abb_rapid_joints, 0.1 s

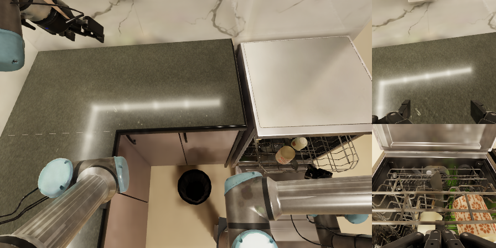R joints 9 -23 122 -188 -43 -92, 450 -604 626, 69 25 -68, -34 94 0, 0. L joints -75 -55 -112 -77 84 -168, 383 302 1280, 45 10 -89, 19 -98 -1, 88. Camera 33 -155 1662, 40 21 -89, 33 -94 -7
T_ROB_R: MoveAbsJ [8.8,-22.8,121.5,-187.5,-42.9,-91.7], vmax, fine, tool0;
T_ROB_R: g_MoveTo 0.4;
T_ROB_L: MoveAbsJ [-75.5,-55.1,-111.6,-76.5,84.3,-167.6], vmax, fine, tool0;
T_ROB_L: g_MoveTo 87.6;

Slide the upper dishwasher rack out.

T_ROB_R: MoveAbsJ [5.3,-23.7,122.9,-184.3,-43.4,-96.6], vmax, fine, tool0;
T_ROB_R: g_MoveTo 0.0;
